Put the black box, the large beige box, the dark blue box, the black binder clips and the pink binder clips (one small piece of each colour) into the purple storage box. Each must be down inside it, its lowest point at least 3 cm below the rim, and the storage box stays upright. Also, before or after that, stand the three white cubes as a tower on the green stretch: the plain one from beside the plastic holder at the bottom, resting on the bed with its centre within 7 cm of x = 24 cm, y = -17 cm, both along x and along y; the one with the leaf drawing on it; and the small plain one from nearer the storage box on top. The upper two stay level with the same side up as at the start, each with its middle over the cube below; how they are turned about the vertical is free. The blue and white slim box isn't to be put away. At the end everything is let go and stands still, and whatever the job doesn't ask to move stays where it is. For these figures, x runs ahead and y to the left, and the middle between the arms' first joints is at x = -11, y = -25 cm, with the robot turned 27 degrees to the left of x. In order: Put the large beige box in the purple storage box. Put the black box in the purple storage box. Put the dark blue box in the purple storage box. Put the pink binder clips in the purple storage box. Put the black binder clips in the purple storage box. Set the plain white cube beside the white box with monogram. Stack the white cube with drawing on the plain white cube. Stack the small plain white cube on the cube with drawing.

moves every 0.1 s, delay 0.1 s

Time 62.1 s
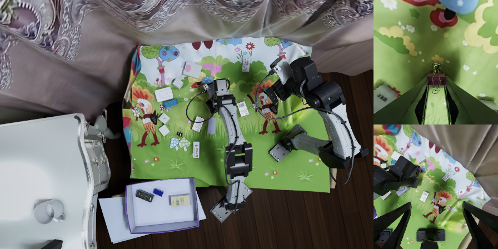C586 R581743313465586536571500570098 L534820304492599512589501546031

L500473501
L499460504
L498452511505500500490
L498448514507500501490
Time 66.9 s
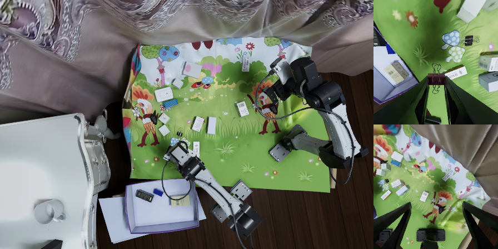C586 R581743313465586536571500570098 L496799235486599506543501590031

L484512461499492499500
L484512461499492499500
L484513461499492499500
L485513461500492499500
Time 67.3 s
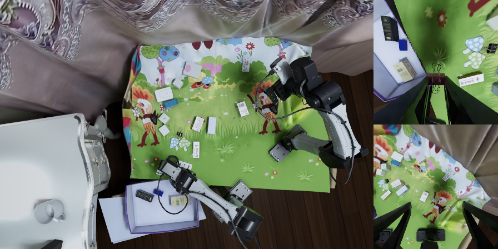C586 R581743313465586536571500570098 L489801222486599504531501595031

L485514462500492499500
L486515462500493499500
L486517462499493498500
L487520462499493497500
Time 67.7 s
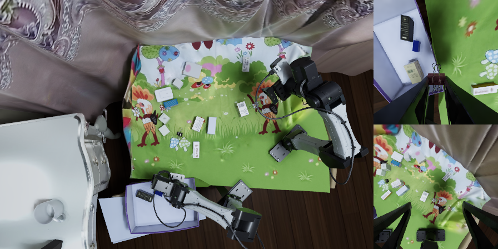C586 R581743313465586536571500570098 L482802209483598503520500598031

L488524463499492496500
L488525463499492496500
L488525464499492496500
L487527465500492496500
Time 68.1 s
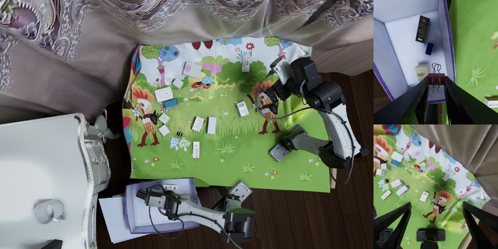C586 R581743313465586536571500570098 L476806197483598501509501600031

L486527466500492497500
L484528467500493498500
L483528469500493498500
L485532472501494499500
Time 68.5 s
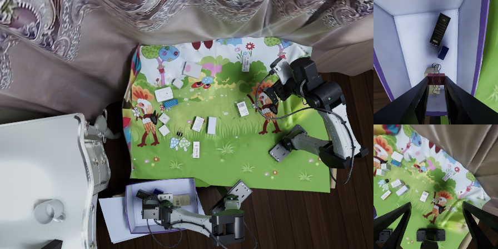C586 R581743313465586536571500570098 L472814185485599499499501600031

L487535476501494499500
L495541484501496498500
L503546492501498497500
L509536498501500496500
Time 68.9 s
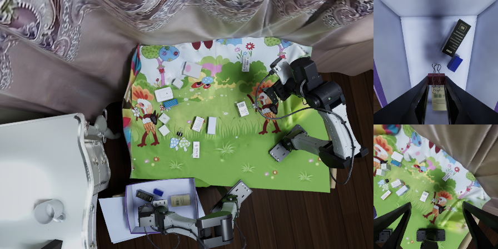C586 R581743313465586536571500570098 L465823177482598498492501600031

L517537500501500494500
L515536500501500496500
L515534500501499495500
L517533500501499494500
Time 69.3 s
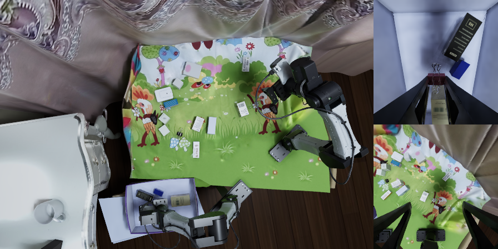C586 R581743313465586536571500570098 L466831177481598498493501600031

L513529500501499495500
L513527500501499496500
L514526500501499495500
L514524500501499495500
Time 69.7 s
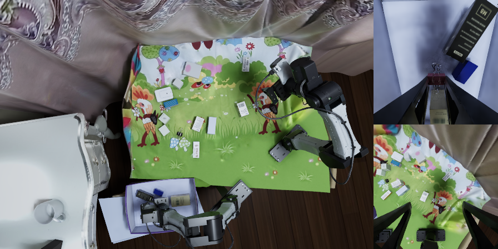C586 R581743313465586536571500570098 L466837177482598498493501600031

L513521500501499495500
L514518500501499495500
L513515500501499496500
L512514500501499496522
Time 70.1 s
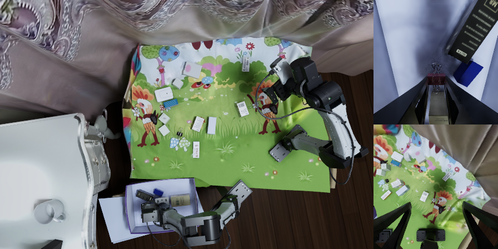C586 R581743313465586536571500570098 L466839177482598498493501600031

L513514500501499496522
L513514500501499496512
L511511500501499496500
L506506500
